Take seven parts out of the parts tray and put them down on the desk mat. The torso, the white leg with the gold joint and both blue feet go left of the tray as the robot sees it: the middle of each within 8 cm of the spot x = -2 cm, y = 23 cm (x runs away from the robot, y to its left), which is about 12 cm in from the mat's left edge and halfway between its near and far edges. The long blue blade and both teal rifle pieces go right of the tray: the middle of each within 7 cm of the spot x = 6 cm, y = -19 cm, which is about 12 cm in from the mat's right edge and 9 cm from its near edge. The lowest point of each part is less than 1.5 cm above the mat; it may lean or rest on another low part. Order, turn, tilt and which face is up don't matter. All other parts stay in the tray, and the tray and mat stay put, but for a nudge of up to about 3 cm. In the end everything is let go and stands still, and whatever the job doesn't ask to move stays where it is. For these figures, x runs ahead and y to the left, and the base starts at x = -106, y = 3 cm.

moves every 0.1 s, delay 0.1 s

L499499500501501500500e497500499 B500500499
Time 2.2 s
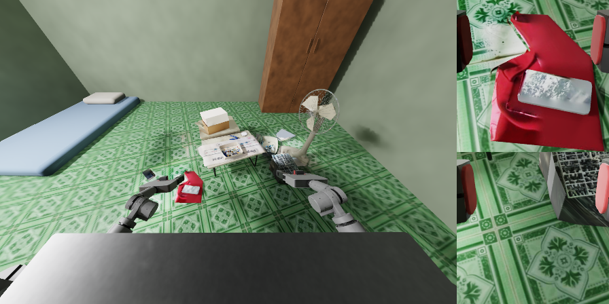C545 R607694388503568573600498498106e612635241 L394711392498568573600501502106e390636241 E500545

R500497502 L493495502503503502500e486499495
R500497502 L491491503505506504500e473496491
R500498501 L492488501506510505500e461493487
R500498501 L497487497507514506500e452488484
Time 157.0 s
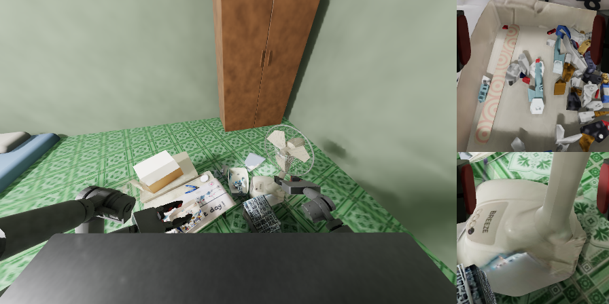C545 R611708391502568573600498500106e617632241 L429724335559560555568500427106e393600298 E500545

L503499499
hold
hold
hold
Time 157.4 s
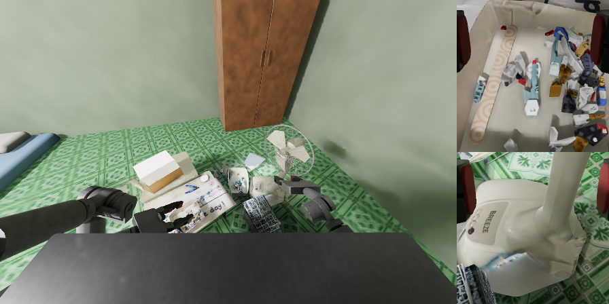C545 R611708391502568573600498500106e617632241 L430723335558560556570500428106e394601298 E500545

hold
L499503498500500500495
L498505497501500499495
L498506496501500499495
L497506495501501499495
L497506496501501499495
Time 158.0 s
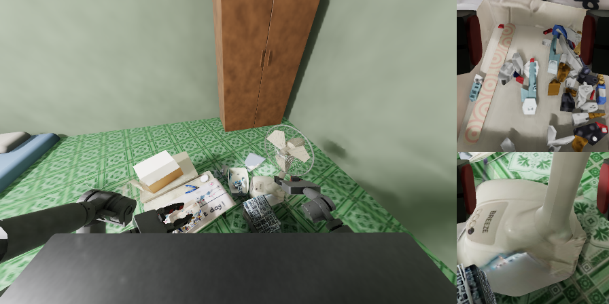C545 R611708391502568573600498500106e617632241 L430725334559558557569500428093e393603295 E500545

L497506496500501499495
L497506495500501499495
L497506495501501499495
L497506495501501499495
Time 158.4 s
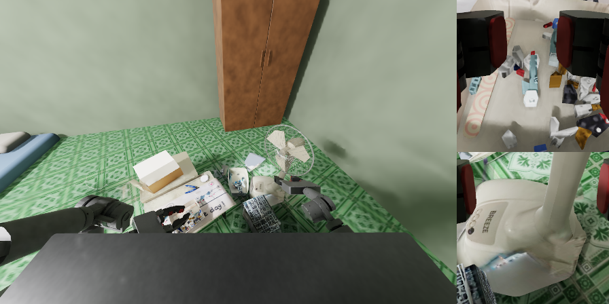C545 R604711389503568573600498498106e607634239 L421729334561556556567500426066e382609293 E500545

L497506495501501499495
L499508497500500499495
L500509499500500500495
L500509499
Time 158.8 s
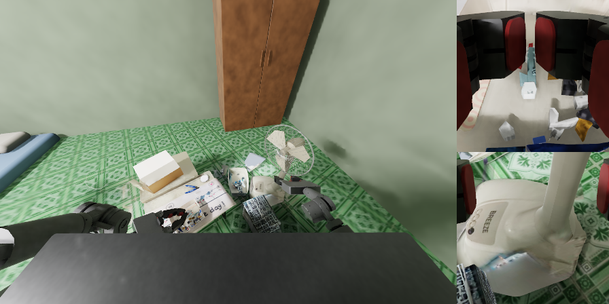C545 R604710389503568573600498498106e607634239 L420732333563555556566500425036e380613289 E500545

L500509499500500500495
L499510499499500500495
L499510500499500500495
L500510500500500500495
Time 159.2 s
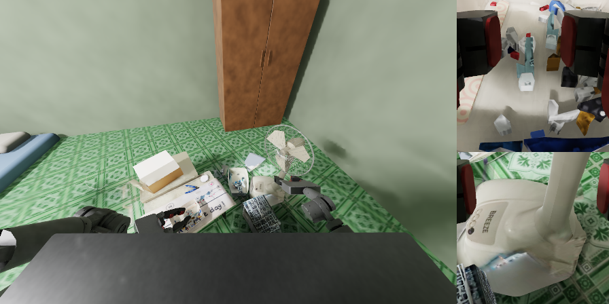C545 R604710389503568573600498498106e607634239 L421736332563555555566500425039e380615286 E500545

L500510499500500500505
L499510499500500500495
L499510499500500500517
L500510499500500500495
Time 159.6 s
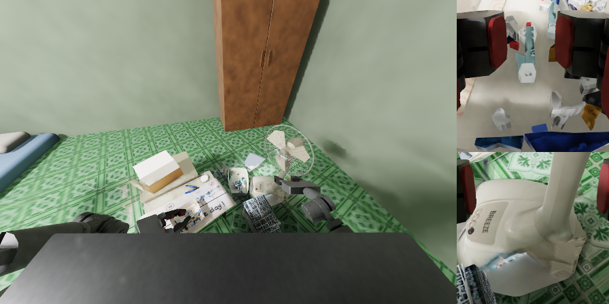C545 R604710389503568573600498498106e607634239 L421740332563554555566500425028e379618282 E500545

L499510498500500500520
L498508497
L497506497
L496506497499499500495
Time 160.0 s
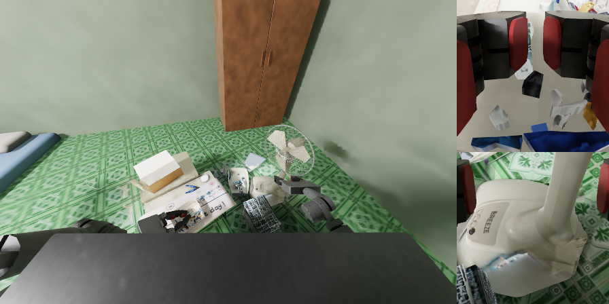C545 R611708391502568573600498500106e617632241 L430739333563552557567501426027e387619277 E500545

L497506496498499500495
L497505496498500501495
L498504496499500501495
L496504496499500501496
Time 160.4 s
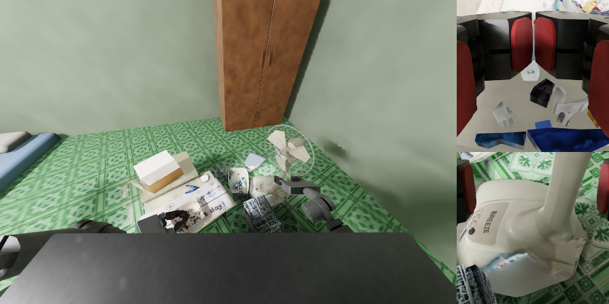C545 R611708391502568573600498499106e617632241 L429740333562553558568501427010e387619277 E500545

L497502497499500500495
L499502498
L500502498
L499501499
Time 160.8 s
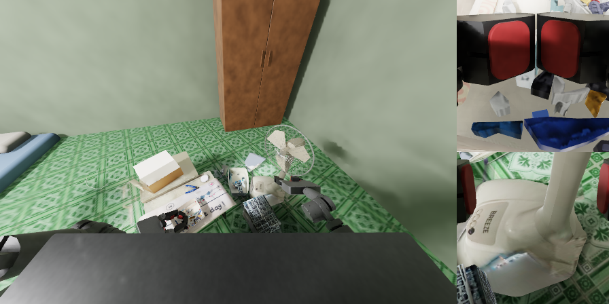C545 R611708391502568573600498500106e617632241 L428741332562554557568500427001e387619276 E500545

L499501499
hold
hold
hold
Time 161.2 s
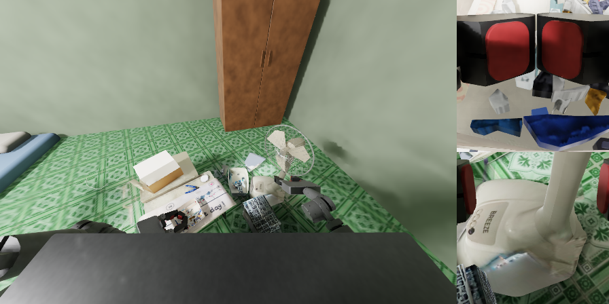C545 R611708391502568573600498500106e617632241 L428741332562554557568500427001e387619276 E500545

hold
L502495501
L504489503
L503492502
L501491502
L500487501
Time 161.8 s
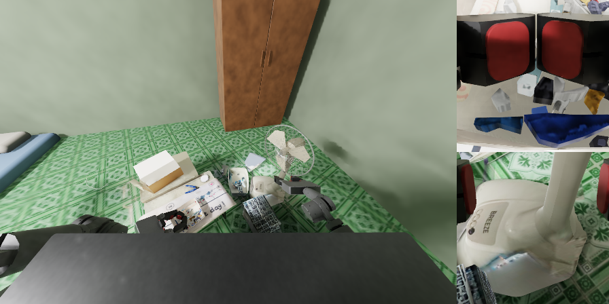C545 R611708391502568573600498500106e617632241 L427740331561555557568499427001e387617280 E500545

L500489501
L501488502
L501486501
L501485502
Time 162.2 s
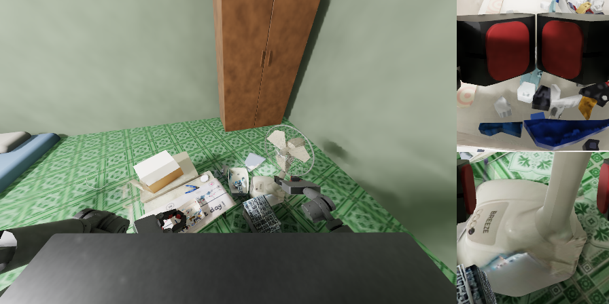C545 R611708391502568573600498500106e617632241 L427735331561556557568499427001e388613284 E500545

L500491501
L500491501
L500487501
L500484501
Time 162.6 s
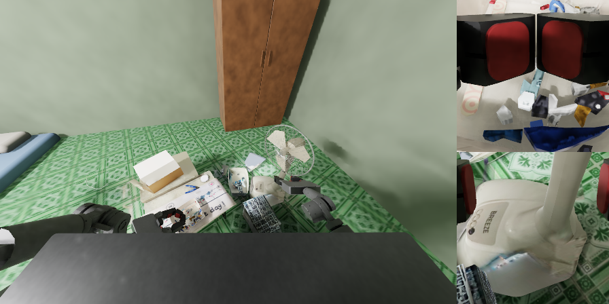C545 R611708391502568573600498500106e617632241 L427730331561556556568499427001e389610288 E500545

L501489501
L501489501
L500486501
L500485502
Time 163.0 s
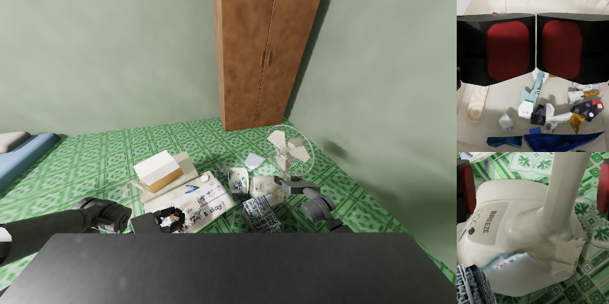C545 R611708391502568573600498500106e617632241 L427725331561556556568499427001e389607291 E500545

L501485502
L501485501
L500485501
L500491501
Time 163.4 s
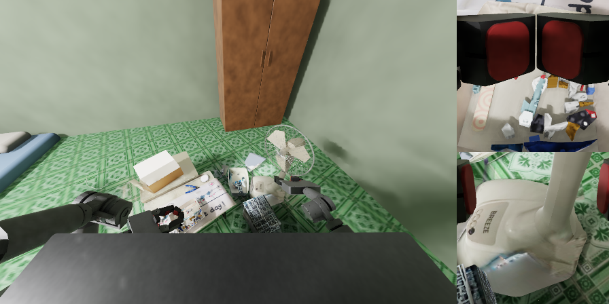C545 R611708391502568573600498500106e617632241 L427719331561556556568499427001e390603295 E500545

L501497501
hold
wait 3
L501505501499499502505
L503511501497499504505
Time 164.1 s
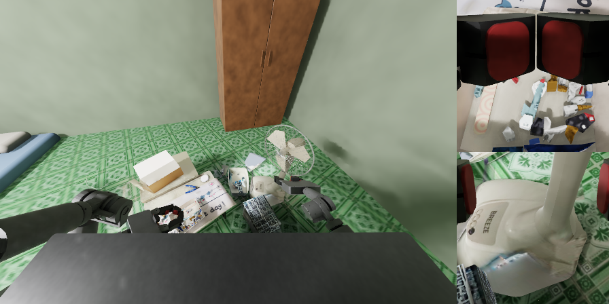C545 R611708391502568573600498500106e617632241 L427718331561556557568500427001e391602296 E500545

L503508501498499503505
L503508501498499502500
L503512501496498503500
L502508501497499503500
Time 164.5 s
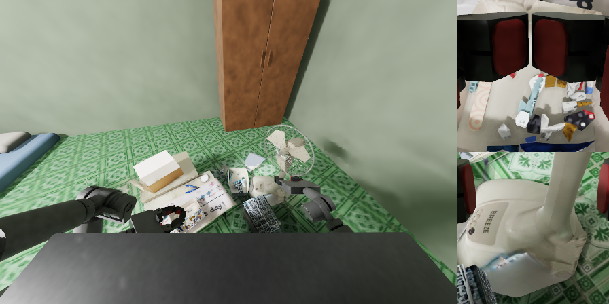C545 R611708391502568573600498500106e617632241 L429722331558560555569500428002e394600298 E500545

L502507501498499503500
L503511501497498503500
L502508501498499502500
L503508501498499502500
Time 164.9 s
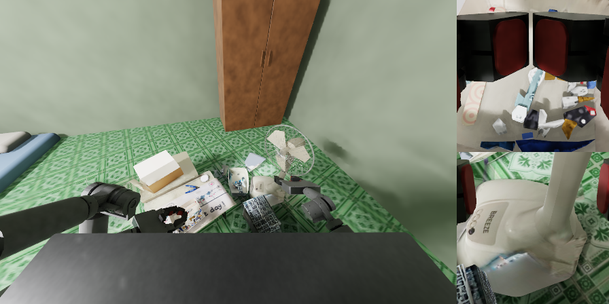C545 R611708391502568573600498500106e617632241 L430726332554565554571500429002e398598300 E500545

L504512500496498504500
L502508500497499503500
L502507501498499502500
L503511501497498503500
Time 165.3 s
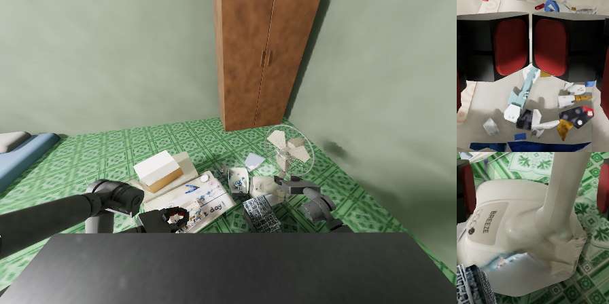C545 R611708391502568573600498499106e617632241 L432730332550569552572500431002e402596302 E500545

L502508501498499502500
L503508501497499502500
L503512500496498504500
L502508501498499503500e500493503
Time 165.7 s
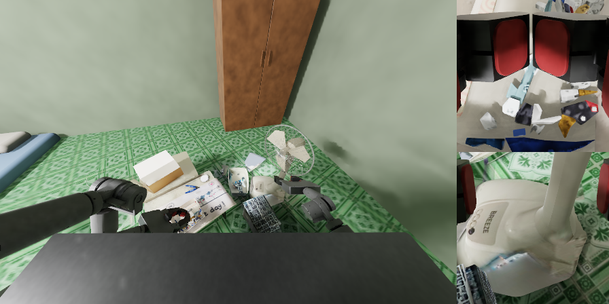C545 R611708391502568573600498500106e617632241 L432734332546573550573500432002e405594303 E500545

L501508501e491500500
L500511500
L499511500
L499510499
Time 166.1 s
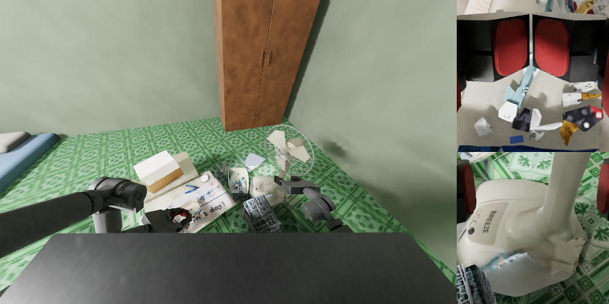C545 R611708391502568573600498500106e617632241 L433737333545575549574500432002e405594303 E500545

L500509500
L500507500
L500505499
L500504499e493501499
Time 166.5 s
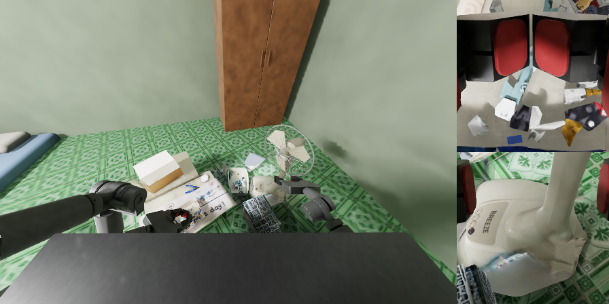C545 R611708391502568573600498500106e617632241 L433741333545574549574500432002e404597301 E500545

L499502502e492499500
L497501503
L496501503
L497501503
